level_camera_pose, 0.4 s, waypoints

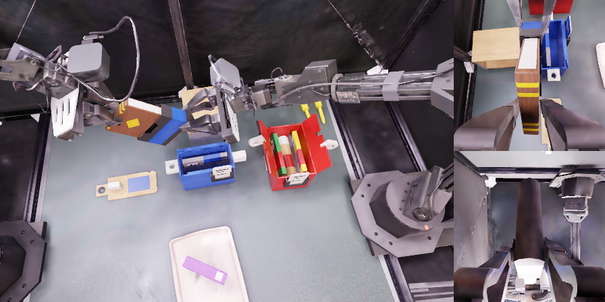R -92 517 324, -96 26 -14, 14 1 -99, 27. L -212 465 306, 49 86 16, 16 9 -98, 20. Camera 732, 0 90 44, 100 0 0
R477629331404526486514501401027 L447616326549586516516509402020

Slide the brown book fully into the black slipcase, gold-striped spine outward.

R477629331404525487514501401017 L455623328550585516515509402008
